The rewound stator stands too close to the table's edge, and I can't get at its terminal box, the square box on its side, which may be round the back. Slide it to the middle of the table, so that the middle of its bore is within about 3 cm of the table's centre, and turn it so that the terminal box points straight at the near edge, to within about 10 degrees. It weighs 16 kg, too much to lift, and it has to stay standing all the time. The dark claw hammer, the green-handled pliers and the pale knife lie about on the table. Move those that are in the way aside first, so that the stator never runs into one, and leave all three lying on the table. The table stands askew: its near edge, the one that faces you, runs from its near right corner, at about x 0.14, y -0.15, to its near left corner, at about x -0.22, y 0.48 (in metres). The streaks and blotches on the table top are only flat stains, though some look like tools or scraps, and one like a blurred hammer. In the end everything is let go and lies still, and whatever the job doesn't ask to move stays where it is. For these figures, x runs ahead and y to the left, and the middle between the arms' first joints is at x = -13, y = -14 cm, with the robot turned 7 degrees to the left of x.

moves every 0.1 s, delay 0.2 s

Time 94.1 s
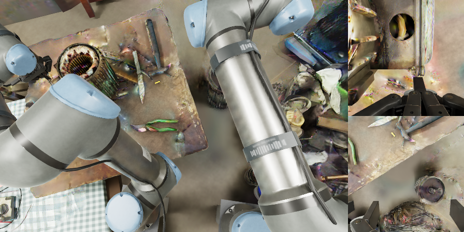C572 R518659359476597511527496596087 L357712354501600500420500441000

L502499492500495501500
L502498491500495500500
L502498490500494500500
L504499488500494500500
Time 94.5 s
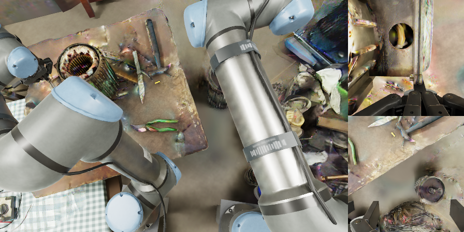C572 R518659359476597511527496596087 L358712352500600500423500436000

L505500487499494500500
L505501488499494500500
L505501488499494499500
L505501487500494499500
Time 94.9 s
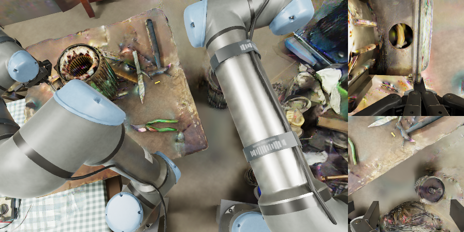C572 R518659359476597511527496596087 L358712349499600500428499431000

L506500487500494499500
L506500488499494500500
L507500488499493500500
L506501489499494499500
